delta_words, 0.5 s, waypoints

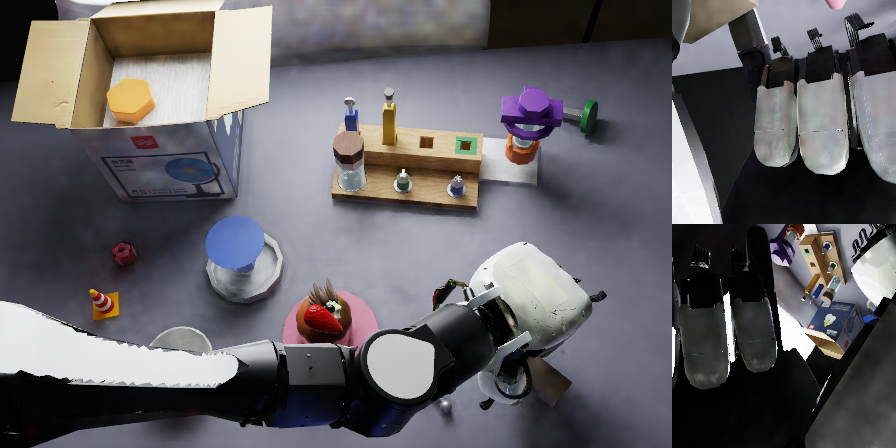R 274 467 214, 0 100 1, 13 1 -99, 93, tips 34 133 69, 38 10 77, 22 73 5, 37 71 -9, 48 71 -25. L 135 681 203, 51 71 -48, 68 0 73, 26, tips 45 -96 69, 44 -44 73, 22 -72 11, 34 -72 -3, 47 -70 -18. Camera 712, -7 88 47, 100 8 0

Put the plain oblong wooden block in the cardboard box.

R right 0 tipaway 0 L left 14 up 17 away 3 ccw 1 close 13t500500500
